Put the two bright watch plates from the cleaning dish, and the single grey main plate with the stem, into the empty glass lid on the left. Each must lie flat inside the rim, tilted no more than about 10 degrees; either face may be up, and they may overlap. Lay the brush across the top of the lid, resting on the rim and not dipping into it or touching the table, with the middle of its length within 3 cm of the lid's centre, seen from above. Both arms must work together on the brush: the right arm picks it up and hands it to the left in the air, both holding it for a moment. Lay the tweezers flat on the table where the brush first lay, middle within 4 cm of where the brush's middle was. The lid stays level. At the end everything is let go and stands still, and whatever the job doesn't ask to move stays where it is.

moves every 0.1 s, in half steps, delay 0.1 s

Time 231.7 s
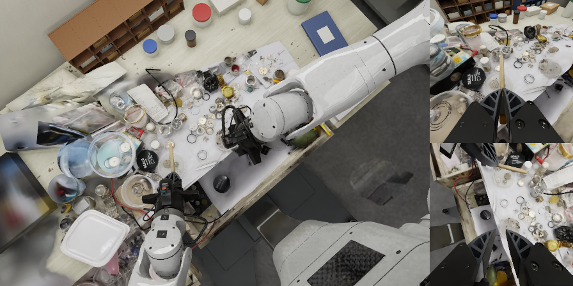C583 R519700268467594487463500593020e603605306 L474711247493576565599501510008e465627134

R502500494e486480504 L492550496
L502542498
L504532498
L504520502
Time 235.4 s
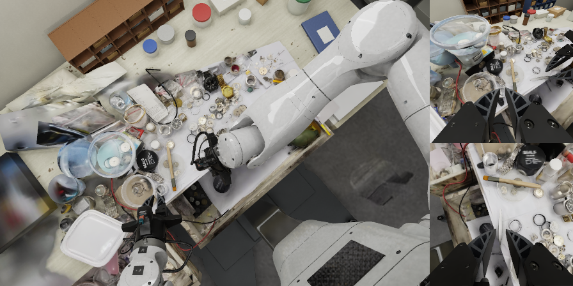C583 R502718255468594489467500594020e575614302 L463702231489577563599500517020e462605126

R484528490
R494530496
R500530496
R502518498
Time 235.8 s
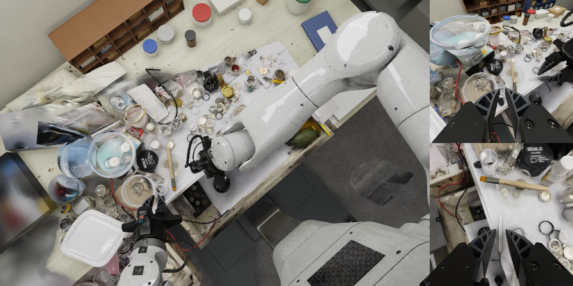C583 R498724254467594489467500594021e571618299 L463702231489577563599500517020e462605126

R502506498
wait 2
R500502498
R500504500
R500504500
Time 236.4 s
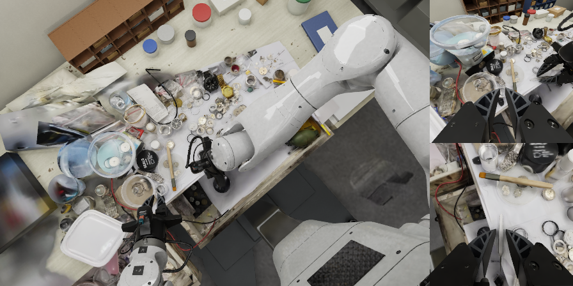C583 R498725254467594489466500594021e570619298 L463702231489577563599500517020e462605126

R500504498
R500504498
R500504498
R502506500
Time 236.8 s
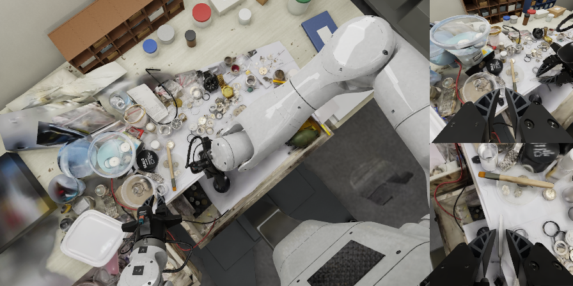C583 R498726254467594489466500594021e570619298 L463702231489577563599500517020e462605126

R502506498
R502506500
R500500500
R500500500
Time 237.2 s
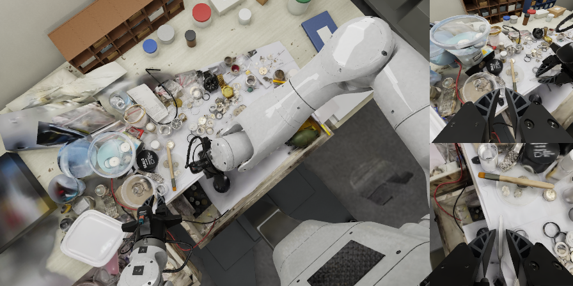C583 R497726253467594488466500594021e570619298 L463702231489577563599500517020e462605126

hold
hold
R500500500500500500479
R500500500500500500479
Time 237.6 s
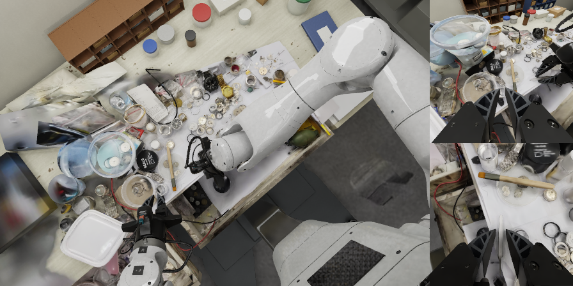C583 R497726253467594488466500594014e570619298 L463702231489577563599500517020e462605126

R500500500500500500492
R500500500500500500492
R500500500500500500492
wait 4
R500482500
R500466500
R498446504
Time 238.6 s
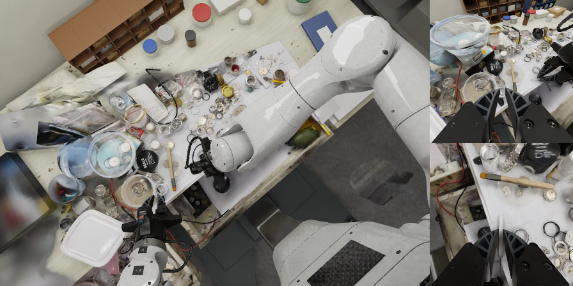C583 R498724253468594488466500594008e570618298 L463702231489577563599500517020e462605126

R502438506500498502492
R521454524500494502492
R543472543500490502492
R567490567500488500492
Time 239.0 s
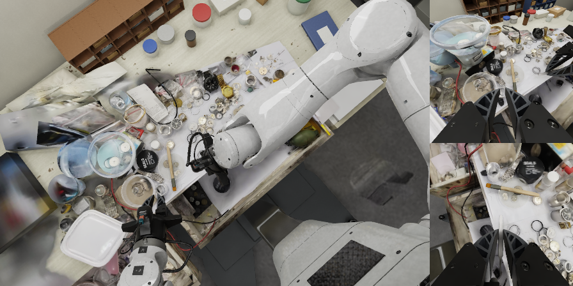C583 R501714256467594487462500593008e575611302 L463702231489577563599500517020e462605126

R580498576500486500492
R590502584502484498492
R592500584502484498492
R592500586502484500492
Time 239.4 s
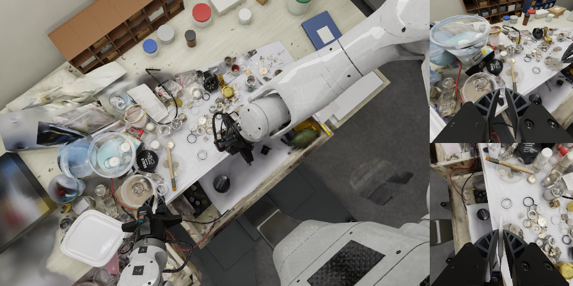C583 R517714270469594483450500587008e590602307 L463702231489577563599500517020e462605126

R594500584500484500492
R590500582500486498492
R584500582502488498492
R569506566502488500492
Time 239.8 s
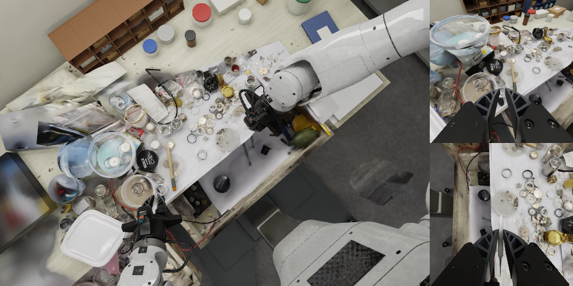C583 R535714287472594479439500579008e603595307 L463702231489577563599500517020e462605126

R557514553500490500492
R533530531
R514546518
R504546500
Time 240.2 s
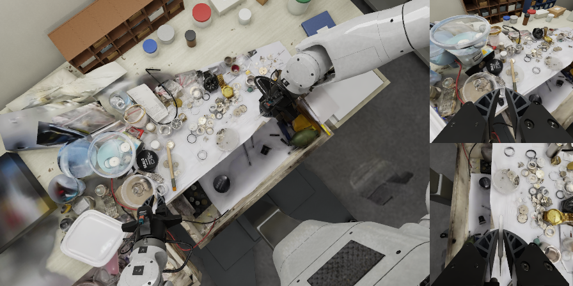C583 R544718296473594477435500576008e608594307 L463702231489577563599500517020e462605126

R500540498
R498528500
R498518500
R496508500500500500514
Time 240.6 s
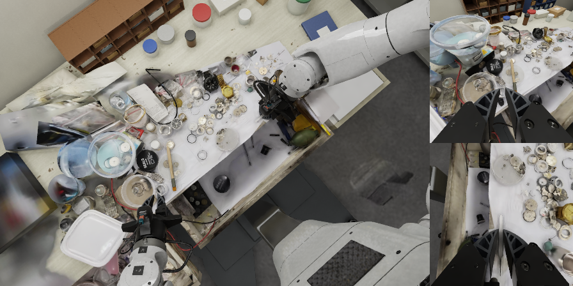C583 R545725296474594477435500576008e605598307 L463702231489577563599500517020e462605126

R498502498500500500512
R498500498500500500509
hold
hold
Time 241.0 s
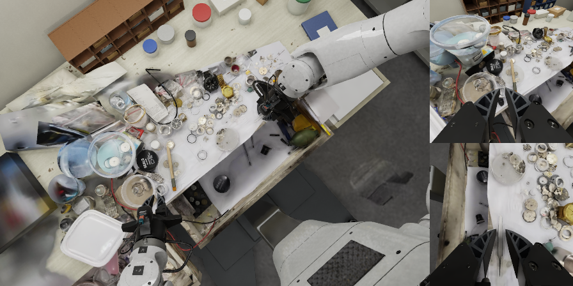C583 R544726296474594477435500576019e604598307 L463702231489577563599500517020e462605126

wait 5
R500480500
R502462502
R512444514
R524438521
R533438531
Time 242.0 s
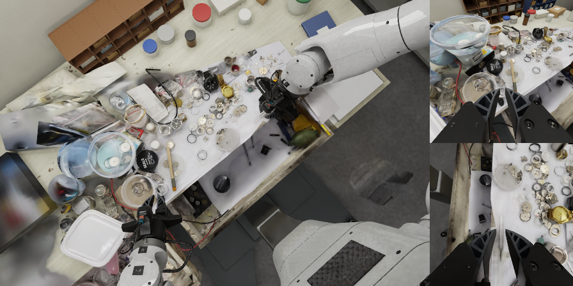C583 R546718297474594477434500575019e609594306 L463702231489577563599500517020e462605126

R539440535
R531456529
R518470522
R510486510
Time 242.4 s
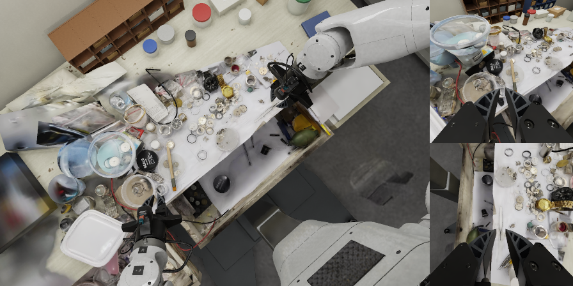C583 R552707302474594477434500576019e619588303 L463702231489577563599500517020e462605126

R504494504
hold
hold
hold
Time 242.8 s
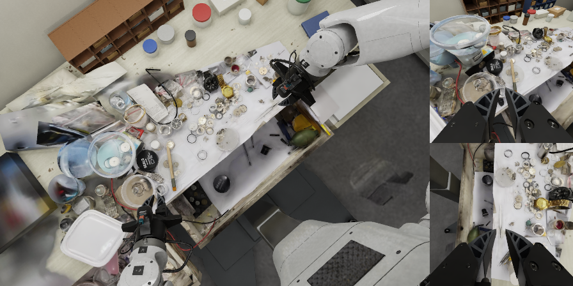C583 R553706303474594477435500576019e621587303 L463702231489577563599500517020e462605126

hold
hold
hold
hold
hold
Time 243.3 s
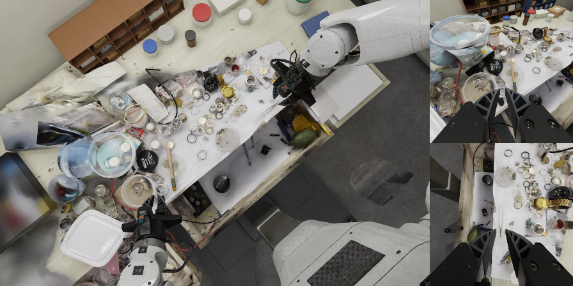C583 R553706303474594477435500576019e621587303 L463702231489577563599500517020e462605126

hold
hold
hold
hold
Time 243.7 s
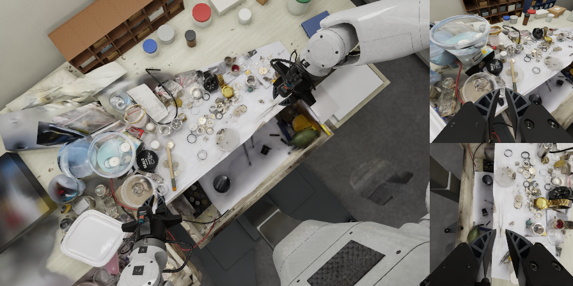C583 R553706303474594477435500576019e621587303 L463702231489577563599500517020e462605126

hold
hold
hold
hold
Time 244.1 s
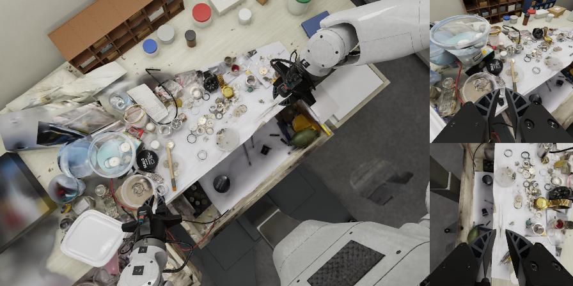C583 R553706303474594477435500576019e621587303 L463702231489577563599500517020e462605126

done
